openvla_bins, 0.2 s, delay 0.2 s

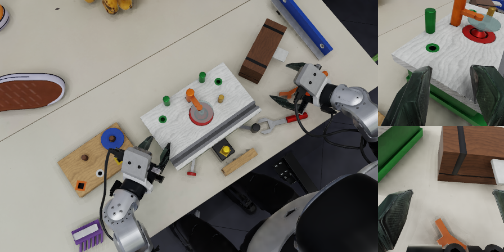R 228 -108 768, -69 -34 64, 49 -87 6, 82. L -64 36 686, 40 -76 52, 92 35 -19, 37. Camera 771, 1 -25 -97

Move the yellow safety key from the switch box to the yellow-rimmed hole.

128 128 128 128 128 128 255 150 135 125 127 125 136 84
